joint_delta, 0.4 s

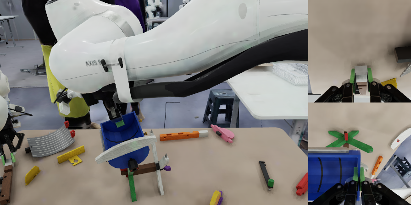R joints 48 20 8 -80 -23 101 -47, 459 91 243, 28 -16 -95, 92 33 22, 5. L joints -18 45 46 -83 -31 84 7, 555 531 21, -43 -24 -87, 46 -89 1, 23. Camera -90 -28 567, 90 3 -44, 3 -100 -2

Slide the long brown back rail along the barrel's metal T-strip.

R499498502498501499500495 L483459503515513467482477
